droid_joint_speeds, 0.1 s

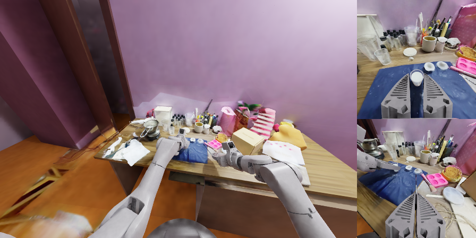R joints -64 -21 6 -136 15 -70 14, 534 -217 46, 73 24 -65, 31 -95 0, 2. L joints 35 -7 21 -97 -5 61 9, 681 -30 34, 75 -24 -61, -30 -95 0, 47. Base. Camera 43 24 615, 87 0 -50, 0 -100 0

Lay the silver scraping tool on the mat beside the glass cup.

[0.11, -0.44, 0.01, 0.28, 0.15, 0.25, 0.53, 1.00, 0.00, 0.00, 0.00, 0.00, 0.00, 0.00, 0.00, 0.43, 0.000, 0.000, 0.00]
